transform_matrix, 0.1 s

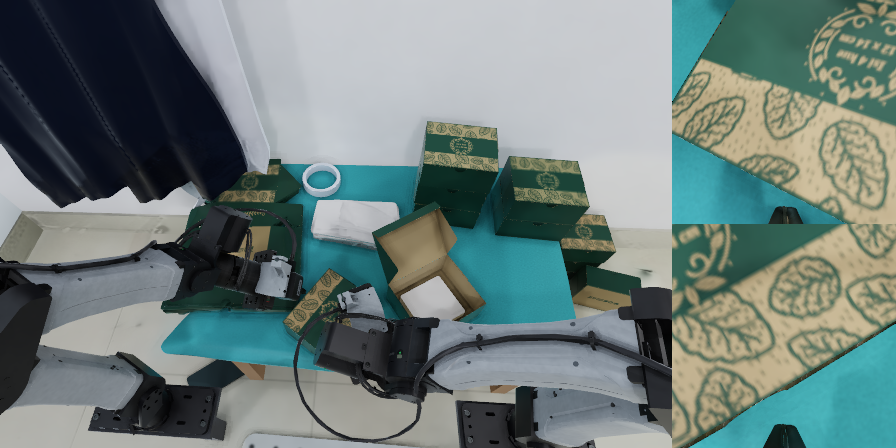R 120 -48 60, 45 19 -87, 42 -91 2, 0. L 206 78 65, 8 -75 -65, -96 11 -25, 0. Camera -84 -34 738, 54 6 -84, 6 -100 -4
right matrix: 0.787 0.422 0.449 0.120 0.379 -0.906 0.187 -0.048 0.486 0.023 -0.873 0.060; gripper: 0.000
left matrix: -0.258 -0.963 0.078 0.206 -0.648 0.112 -0.754 0.078 0.717 -0.245 -0.652 0.065; gripper: 0.000

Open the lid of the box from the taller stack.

right matrix: 0.785 0.431 0.445 0.121 0.379 -0.902 0.206 -0.042 0.490 0.007 -0.871 0.065
left matrix: -0.256 -0.963 0.083 0.207 -0.651 0.109 -0.751 0.079 0.714 -0.246 -0.655 0.064
